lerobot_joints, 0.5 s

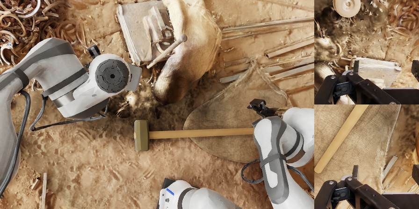R joints -14 -36 3 -156 1 131 22, 388 -466 286, 18 -7 -98, 53 85 4, 82. L joints -22 -37 -19 -155 -3 134 2, 333 140 301, 31 -3 -95, 58 80 16, 81. Camera 77 234 1181, 22 -31 -92, 28 -89 37
{"right_j1.pos": -14.1, "right_j2.pos": -35.6, "right_j3.pos": 3.4, "right_j4.pos": -155.5, "right_j5.pos": 0.5, "right_j6.pos": 130.7, "right_j7.pos": 21.8, "right_grip.pos": 94, "left_j1.pos": -21.8, "left_j2.pos": -37.2, "left_j3.pos": -18.6, "left_j4.pos": -155.3, "left_j5.pos": -2.5, "left_j6.pos": 134.4, "left_j7.pos": 1.7, "left_grip.pos": 93}

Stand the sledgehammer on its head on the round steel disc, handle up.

{"right_j1.pos": -17.6, "right_j2.pos": -26.2, "right_j3.pos": 6.0, "right_j4.pos": -155.5, "right_j5.pos": 2.2, "right_j6.pos": 132.7, "right_j7.pos": 33.8, "right_grip.pos": 93, "left_j1.pos": -22.8, "left_j2.pos": -15.5, "left_j3.pos": -32.0, "left_j4.pos": -143.8, "left_j5.pos": 3.8, "left_j6.pos": 138.0, "left_j7.pos": -5.5, "left_grip.pos": 93}
